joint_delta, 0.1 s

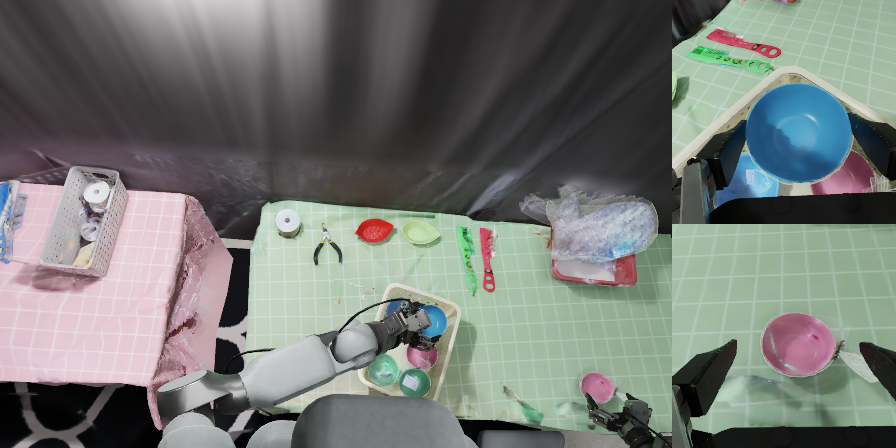R joints -107 29 21 60 67 23 -26, 207 -626 81, 68 4 -73, 6 -100 -1, 100. L joints 43 -72 40 -86 -24 28 0, 358 -188 128, 34 -64 -69, -88 -47 1, 81. Camera 73 36 1485, 37 2 -93, 5 -100 0

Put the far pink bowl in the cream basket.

R599501448433440458454501 L493471509568508465510479
